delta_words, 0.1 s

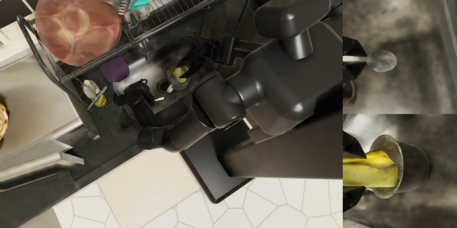R 46 1176 526, -60 77 -22, 34 0 -94, 47. L -105 1286 405, 27 96 8, -29 0 96, 10. Camera 1216, 0 97 25, 100 0 0

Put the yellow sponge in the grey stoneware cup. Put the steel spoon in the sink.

R down 9 near 1 tipaway 0 close 40 L right 1 down 5 away 1 tipaway 0 close 10
